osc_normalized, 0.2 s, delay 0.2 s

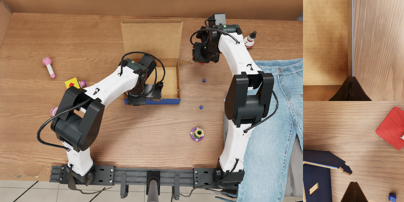R 471 -168 91, 17 27 -95, 2 -96 -27, 0. L 296 74 59, -2 1 -100, -100 -3 2, 2. Camera -8 6 910, 33 1 -94, 3 -100 0

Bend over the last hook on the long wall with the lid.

[0.002, -0.001, 0.006, 0.000, 0.000, 0.000, 0.99, 0.000, -0.004, 0.000, 0.000, 0.000, 0.000, 0.99]
